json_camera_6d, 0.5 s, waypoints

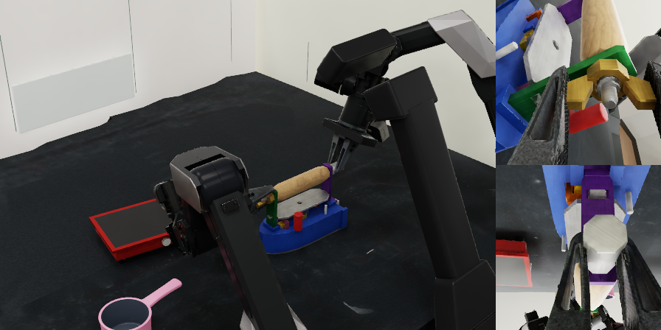R 174 0 1466, -35 92 20, 63 39 -67, 20. L 29 61 1370, 76 -32 57, 29 -62 -73, 46. Camera 843, 0 -87 -49
{"right": {"position": [0.174, 0.000, 1.466], "rotation": [0.693, 0.112, 0.713, 0.630, 0.386, -0.673], "gripper": 0.020}, "left": {"position": [0.029, 0.061, 1.370], "rotation": [-0.582, -0.719, 0.379, 0.288, -0.619, -0.731], "gripper": 0.046}}

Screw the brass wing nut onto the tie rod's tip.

{"right": {"position": [0.174, 0.000, 1.466], "rotation": [0.690, 0.110, 0.715, 0.633, 0.386, -0.671], "gripper": 0.010}, "left": {"position": [0.030, 0.062, 1.369], "rotation": [-0.519, -0.818, 0.248, 0.384, -0.483, -0.787], "gripper": 0.030}}
